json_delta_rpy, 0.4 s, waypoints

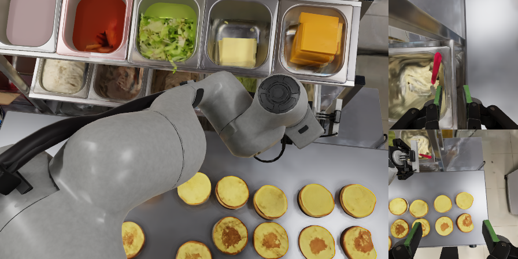R 351 -367 394, 49 -2 -87, -1 -100 2, 91. L 575 -217 144, 32 -31 -90, -94 2 -34, 36. Camera 180 -2 926, 40 4 -92, 11 -99 0

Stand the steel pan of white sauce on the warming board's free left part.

{"left": {"position": {"x": 19.3, "y": 1.3, "z": -56.6}, "rotation": {"roll": -0.4, "pitch": 1.0, "yaw": -0.8}}}
